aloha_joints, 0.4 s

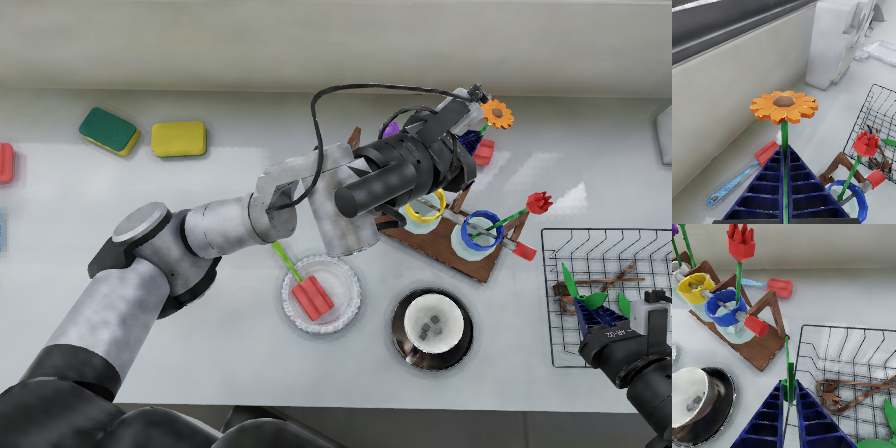R joints -15 -74 14 -95 69 -41 48, 463 -302 190, 59 56 -58, 62 -78 -12, 13. L joints -57 25 -29 -100 22 64 60, 579 -34 322, 79 -44 -42, -48 -88 3, 5. Camera 196 3 1002, 24 12 -96, 45 -89 0
[-0.991, 0.435, -0.508, -1.747, 0.380, 1.125, 1.046, 0.05, -0.259, -1.291, 0.250, -1.661, 1.210, -0.710, 0.837, 0.13]

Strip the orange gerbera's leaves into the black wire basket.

[-0.989, 0.433, -0.510, -1.747, 0.376, 1.126, 1.043, 0.00, -0.548, -1.296, 0.480, -1.423, 1.505, -0.751, 1.136, 0.00]
